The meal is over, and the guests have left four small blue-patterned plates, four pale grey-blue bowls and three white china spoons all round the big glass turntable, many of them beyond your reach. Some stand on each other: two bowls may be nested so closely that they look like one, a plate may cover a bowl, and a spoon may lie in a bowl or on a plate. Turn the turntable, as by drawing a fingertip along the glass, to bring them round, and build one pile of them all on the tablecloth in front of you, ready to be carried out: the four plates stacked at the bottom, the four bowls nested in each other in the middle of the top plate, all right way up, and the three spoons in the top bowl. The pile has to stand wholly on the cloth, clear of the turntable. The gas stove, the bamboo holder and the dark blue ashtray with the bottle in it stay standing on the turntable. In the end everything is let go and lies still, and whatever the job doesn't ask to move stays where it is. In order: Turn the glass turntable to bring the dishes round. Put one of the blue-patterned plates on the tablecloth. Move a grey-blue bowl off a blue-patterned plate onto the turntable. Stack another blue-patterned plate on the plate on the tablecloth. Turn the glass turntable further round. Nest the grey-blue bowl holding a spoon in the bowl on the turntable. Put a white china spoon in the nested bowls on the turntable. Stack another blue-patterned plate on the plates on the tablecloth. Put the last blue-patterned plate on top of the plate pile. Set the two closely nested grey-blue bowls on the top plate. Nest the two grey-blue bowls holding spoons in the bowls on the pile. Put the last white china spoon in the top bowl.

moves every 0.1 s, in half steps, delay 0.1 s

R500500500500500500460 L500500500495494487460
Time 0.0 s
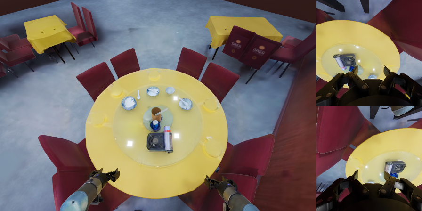C556 R583707261501588547400499504087 L428705270501588547400500502087

R500500500500500500460 L502500499492488473460
R500500500500500500460 L502500499488484462460
R500500500500500500460 L504498499488484462460
R500500500500500500466 L503498501489484464463
R500500500500500500473 L503498501489482464471
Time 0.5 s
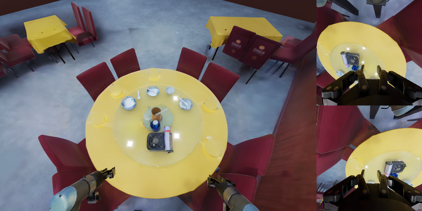C556 R583707261501588547400499504039 L429706269516590541403522492040

R500500500500500500487 L501500502494490477483
L500498500496496489500
hold
hold
hold
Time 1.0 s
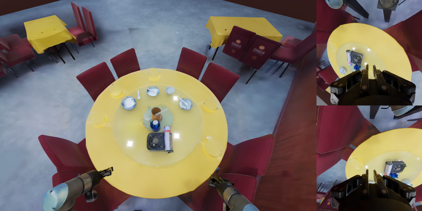C556 R583707261501588547400499504019 L429706269526588539407534485017

hold
L501498508
L505498526499498498500
L510498556501496496500
L515498588499496492500
L518504619498496488500
L519512646495494487500
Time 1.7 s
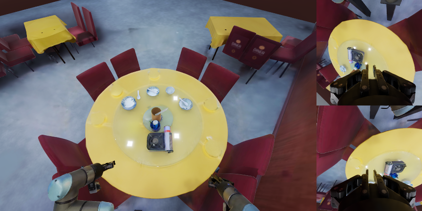C556 R583707261501588547400499504019 L431705284529588539409538483017

L521528667495492485500
L521544686494492483500
L519566697495492481500
L518586706495490481500
L513610706495490481500
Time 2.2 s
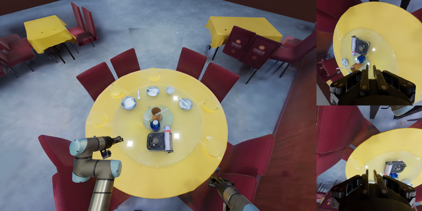C556 R583707261501588547400499504019 L435716325538584537416549476017

L512634702492490479500
L508654691492492479500
L504670675493492481500
L501682655493492481500
L499686632493492481500
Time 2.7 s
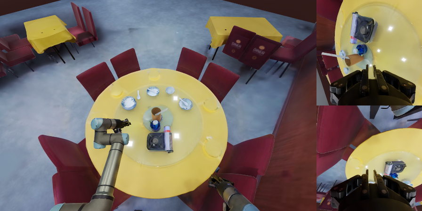C556 R583707261501588547400499504019 L437751367548580536426559468017

L498682611494492483500
L496672589495494485500
L498654569495494487500
L496632548496496489500
L499600532497496492500
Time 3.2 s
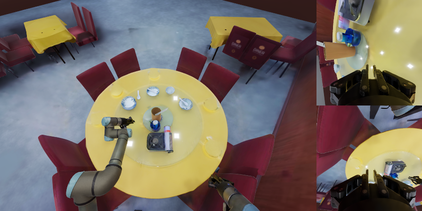C556 R583707261501588547400499504019 L437785386555575536435566462017

L498560518
L501528508
L499506503
hold
hold
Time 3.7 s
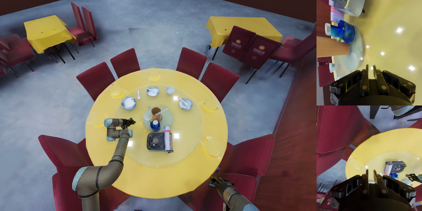C556 R583707261501588547400499504019 L436795389557574536437567461017

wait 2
L500504500
L500506500
L500506500
L500506500
L500506500
L499506498
L500500500
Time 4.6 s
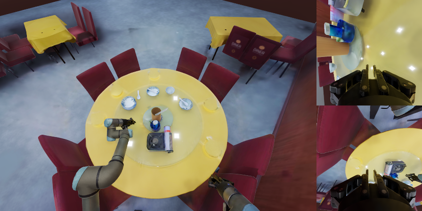C556 R583707261501588547400499504019 L436796390557574536437567461017

hold
L500498500
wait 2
L500500500
L501502497
L503504497
L504506494
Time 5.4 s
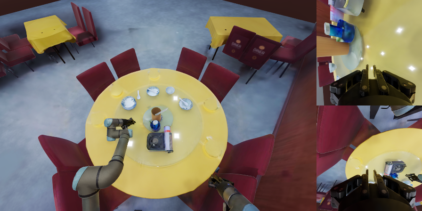C556 R583707261501588547400499504019 L436796390557574536437567461017

L505506492500496500500
L506506487
L506506483498492501500
L508506480498492501500
L510506479498490501500
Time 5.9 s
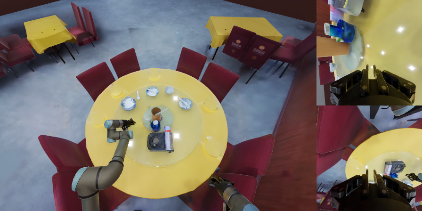C556 R583707261501588547400499504019 L437796387555574539439567458017

L509506478498492501500
L511506477498490501500
L512504474498488501500
L512504474499488498500
L513504472499488498500
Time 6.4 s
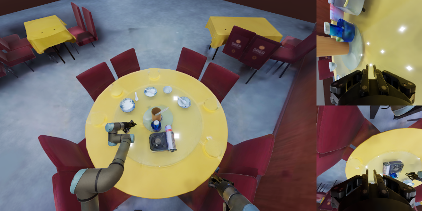C556 R583707261501588547400499504019 L439796383551574543442567453017

L513504472500488500500
L515504471498486501500
L515504471498486501500
L517504470498486501500
L518504472498488501500
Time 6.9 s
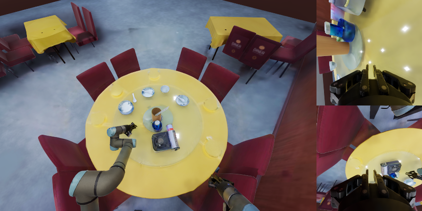C556 R583707261501588547400499504019 L441796377547574548447567448017

L518504472498488501500
L518504472500486500500
L518504472500486500500
L518504474499486498500
L520504473497486499500
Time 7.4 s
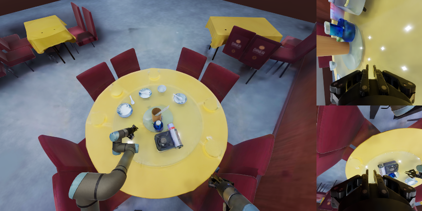C556 R583707261501588547400499504019 L445796372542574553453567443017

L518504474498488501500
L520504473498488501500
L521504475498486501500
L521504475498486501500
L523502475498486501500
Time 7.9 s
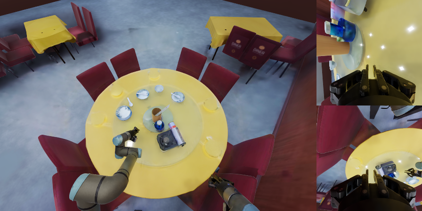C556 R583707261501588547400499504019 L449796366535574557460567437017

L523502475500488500500
L521502477500488500500
L522502479500488500500
L522502479498486501500
L522502479500486500500
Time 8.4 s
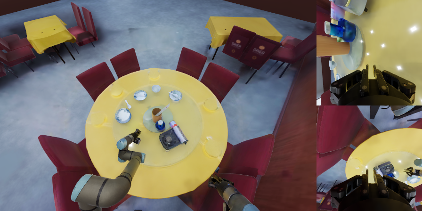C556 R583707261501588547400499504019 L453796362530574560466567434017

L524502478500486500500
L524502478500486500500
L524502478497488499500
L525504480498488501500
L527504482500486500500
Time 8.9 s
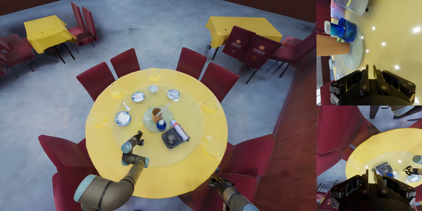C556 R583707261501588547400499504019 L458796358524574563473567431017

L525502482500486500500
L525502482499486498500
L525502480498488501500
L525502482498488501500
L525502482498488501500
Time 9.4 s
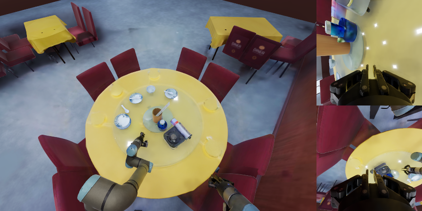C556 R583707261501588547400499504019 L464796354517574565481567428017

L528502483500486500500
L526502484500486500500
L529502485500486500500
L527502486500486500500
L527502486500488500500
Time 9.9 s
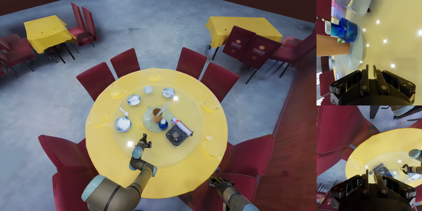C556 R583707261501588547400499504019 L470796351509574567489567427017

L527502486498488501500
L529502487498486501500
L527502488498486501500
L527502488500488500500
L527502488500488500500
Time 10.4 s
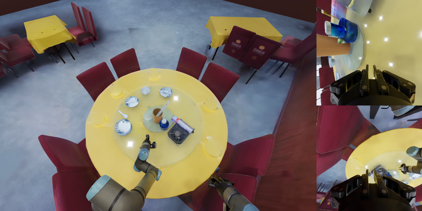C556 R583707261501588547400499504019 L476796349502574567496567426017

L528502490500488500500
L531502491500486500500
L531502491500486500500
L529502492500486500500
L529502492497488499500
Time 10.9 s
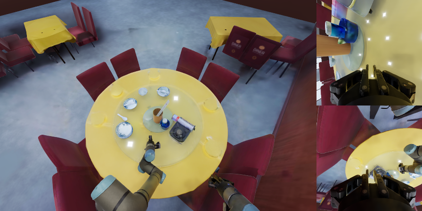C556 R583707261501588547400499504019 L482796347495574567504568426017

L531502493498486501500
L530502493498488501500
L530500495500488500500
L528502496500486500500
L528502496500486500500
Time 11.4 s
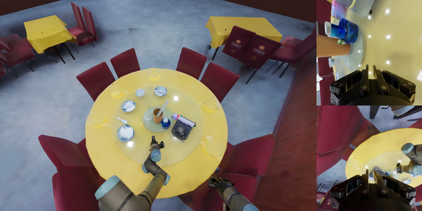C556 R583707261501588547400499504019 L489796346488574566513567427017

L529502498500486500500
L532502499500488500500
L530504500500488500500
L529504498500488500500
L529504498500486500500
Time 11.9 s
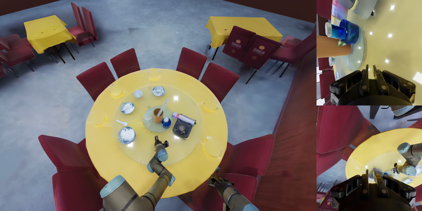C556 R583707261501588547400499504019 L495796346481574565520567429017

L530502500500486500500
L530502500498486501500
L530504502498486501500
L530504502500488500500
L530504502500488500500
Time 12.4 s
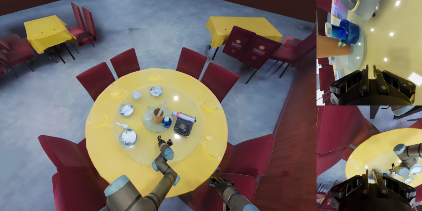C556 R583707261501588547400499504019 L502796347474574562528567431017

L530504502500486500500
L529504502498486501500
L529504504500486500500
L529504504500488500500
L527504505500488500500
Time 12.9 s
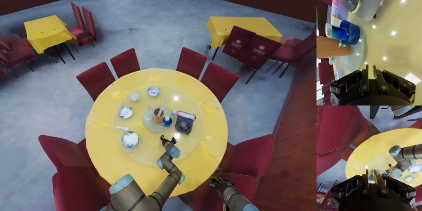C556 R583707261501588547400499504019 L508796348467574559535567435017

L527502505498488501500
L529504504498486501500
L527504505500486500500
L521466505500490500500
L517430505500494500500
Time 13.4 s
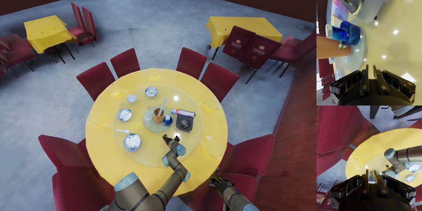C556 R583707261501588547400499504019 L514795349462574555541567438017

L510388503
L505376502
L500414500
L501462502
hold
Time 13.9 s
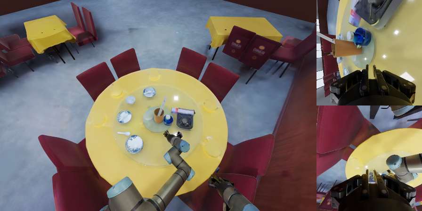C556 R583707261501588547400499504019 L515776350461574555542567439017

hold
hold
hold
hold
hold
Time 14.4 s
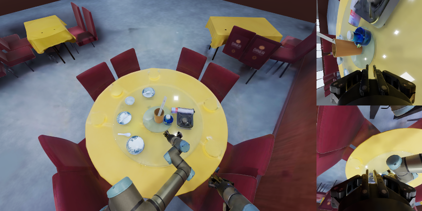C556 R583707261501588547400499504019 L515776350461574555542567439017

hold
hold
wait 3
L496502499
L487504498497502499500
L470510498492506496500
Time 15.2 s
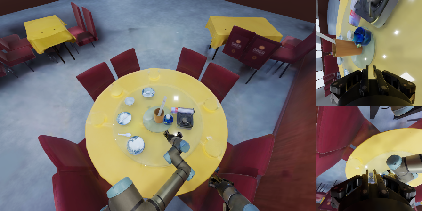C556 R583707261501588547400499504019 L515776350461574555542567439017

L455512499488510496500
L440514499486514492500
L430514496486518492500
L421514493486522490500
L416512490488526490500
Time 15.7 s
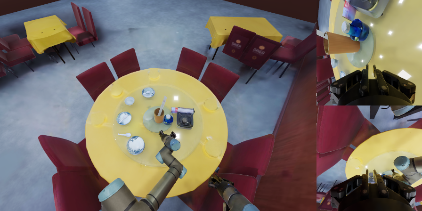C556 R583707261501588547400499504019 L503779349470581551538559429017

L412510485489530487500
L410506480493534486500
L408498476495538487500
L408492470500540489500
L410486465505542490500
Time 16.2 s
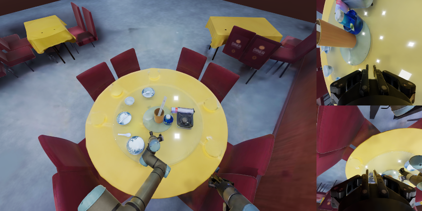C556 R583707261501588547400499504019 L483781346491586550524551417017

L415480459510542492500
L418474456514544493500
L425468451519542495500
L430466447522540496500
L437464444523538500500
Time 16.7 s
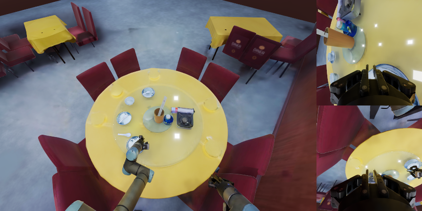C556 R583707261501588547400499504019 L463776335516579559497560420017

L444464446524534502500
L451464448523530504500
L461468452520526503500
L468472459518522504500
L478480470514516503500
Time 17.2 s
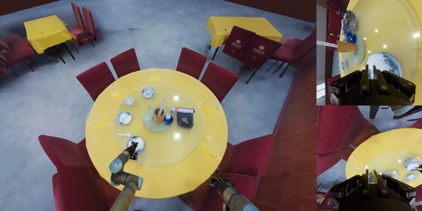C556 R583707261501588547400499504019 L452768324529569566478572434017

L486486480510508503500
L497494491
L501498496
hold
hold
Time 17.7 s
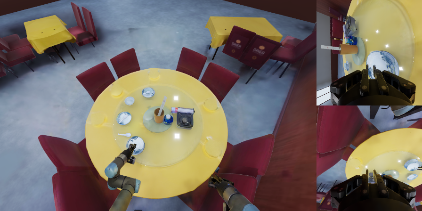C556 R583707261501588547400499504019 L450767321530567568474575438017

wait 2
L493502498498504501500
L478516493497512503500
L455530487497522503500
L436542477497530503500
L425542470500534500500
L423536464504534499500
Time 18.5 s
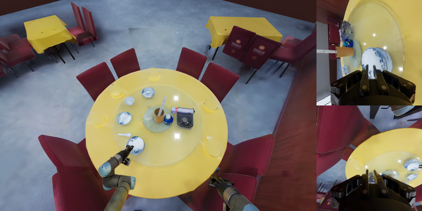C556 R583707261501588547400499504019 L440773317540569561463573442017

L427528465507530495500
L440518469509524495500
L458510479507516495500
L479504490504508499500
L493500498
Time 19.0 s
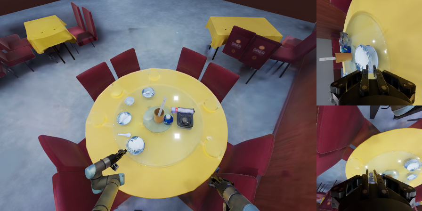C556 R583707261501588547400499504019 L429777311552564556456577453017

hold
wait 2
L508500499
L524504496
L531506491
L519504493
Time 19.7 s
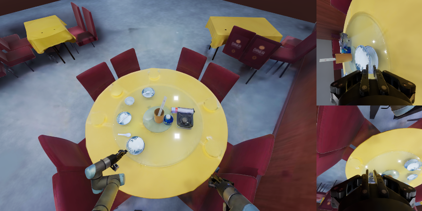C556 R583707261501588547400499504019 L432778311552564556456577453017

L505502496
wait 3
L503504503
L507510508
L510512509
L508510510
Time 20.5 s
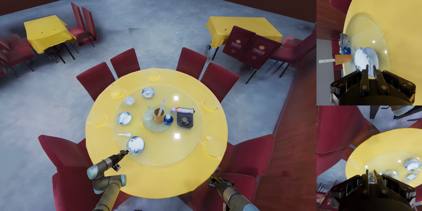C556 R583707261501588547400499504019 L433779311552564556456577453017

L507508508
L507508508
L507508506
L507508506
L505508507
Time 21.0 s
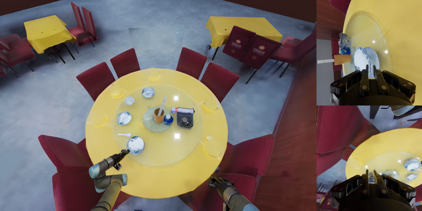C556 R583707261501588547400499504019 L434781313552564556456577453017

L507506506
L504506505
L504504505
L504506505
L504504505
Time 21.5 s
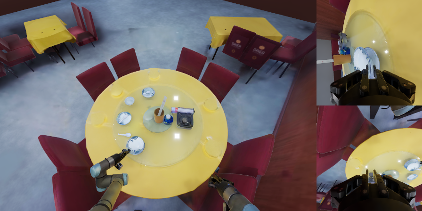C556 R583707261501588547400499504019 L435782314552564556456577453017

L503504503
L503504503
L504504505
L504504505
L504504505
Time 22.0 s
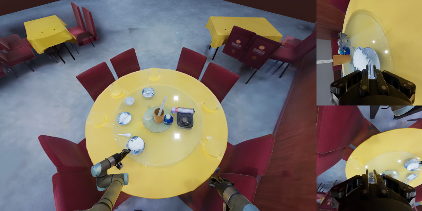C556 R583707261501588547400499504019 L436782314552564556456577453017

L503504503
L503506503
L501504504
L503504503
hold
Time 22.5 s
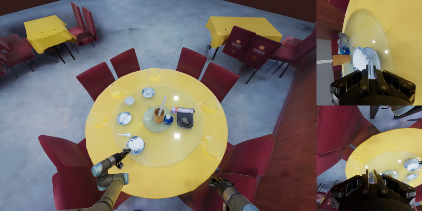C556 R583707261501588547400499504019 L437783315552564556456577453017

hold
hold
hold
L500500500499498498482
L500500500499498498482
L500500500500500500483
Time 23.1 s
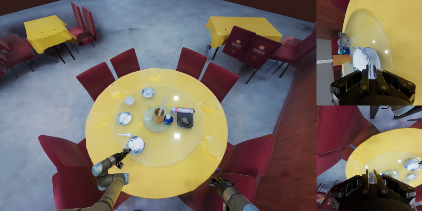C556 R583707261501588547400499504019 L437783315552564556457577453006

L500502500498500501494
L500502500498500501494
L499502498498500501494
hold
hold
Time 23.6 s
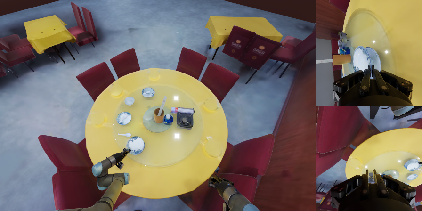C556 R583707261501588547400499504019 L437783315552564556457577453006

hold
hold
L498490501
L498478501
L500456500
L500440500
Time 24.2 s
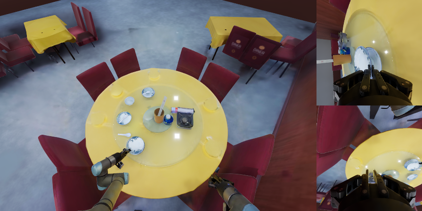C556 R583707261501588547400499504019 L437780315552565555456576452005

L500428500
L499430503
L513424484
L529418468
L527444469
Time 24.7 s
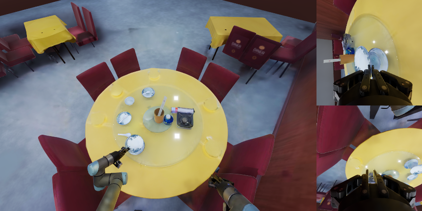C556 R583707261501588547400499504019 L438766314552565556456576452005

L512476485
hold
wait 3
L504502499
L516514492499510503495
L536532481498520505495
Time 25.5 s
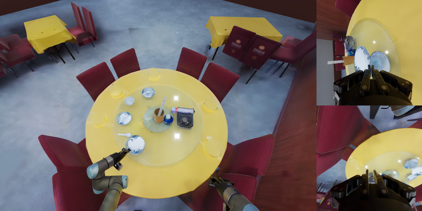C556 R583707261501588547400499504019 L441761310552565555456576453005

L555550465496534506495
L570562453496540506495
L581570441494550507495
L587574430494554507495
L589574418495560504495
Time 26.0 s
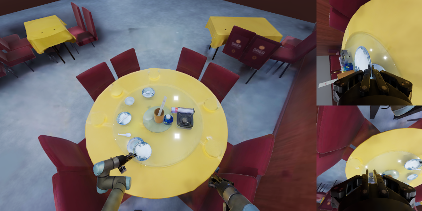C556 R583707261501588547400499504019 L457775300564569533438572468005

L590574408498560501495
L588568402499562496495
L583562400497560492495
L575552402498558490495
L565544404500552487495
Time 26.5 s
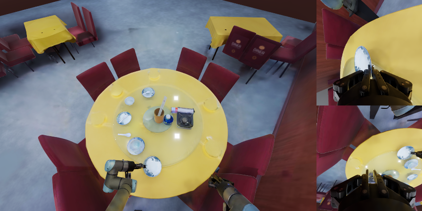C556 R583707261501588547400499504019 L476789278574568499432574498005

L555536412500546487495
L546530421500538487495
L536522436500532489495
L526516450500522489495
L516508469500514494495
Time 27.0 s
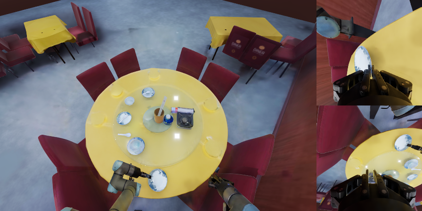C556 R583707261501588547400499504019 L485795262576561479441579516005

L508504486499506496495
L503500497
hold
hold
hold
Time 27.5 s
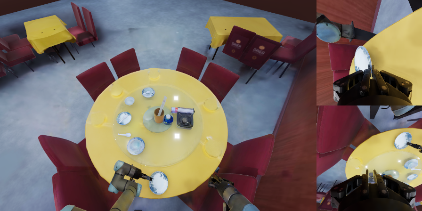C556 R583707261501588547400499504019 L487796260577559475444581518005

L500506500
L500510500
L500512500
L500510500
L500510500
L500510500
L499508498
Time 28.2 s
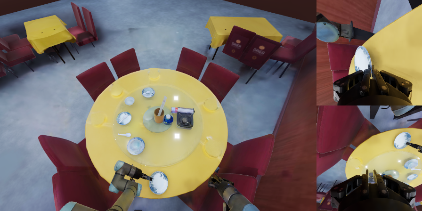C556 R583707261501588547400499504019 L487798260577559475444581518005

L499506498
L499506498
L500506500
L500506500
L500506500
